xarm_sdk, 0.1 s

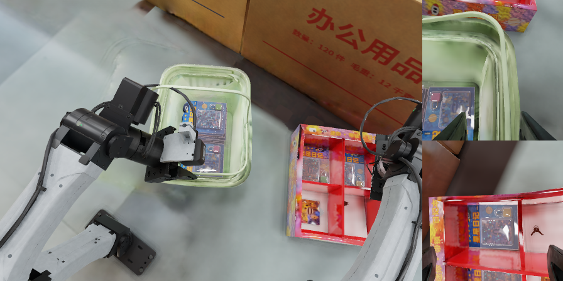R 490 -232 199, 38 -28 -88, -87 -43 -23, 89. L 241 120 230, 32 -62 -71, -84 -53 9, 41. Camera 148 2 783, 28 20 -94, 58 -81 0
right.set_servo_cartesian([490.3, -232.3, 198.7, -165.1, -24.2, -70.0])
right.set_gripper_position(771)
left.set_servo_cartesian([240.7, 120.4, 229.5, 173.0, -44.1, -52.8])
left.set_gripper_position(357)

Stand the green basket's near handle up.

right.set_servo_cartesian([490.2, -232.4, 198.6, -165.1, -24.0, -70.0])
right.set_gripper_position(778)
left.set_servo_cartesian([232.8, 118.9, 216.3, 182.9, -39.2, -58.1])
left.set_gripper_position(364)
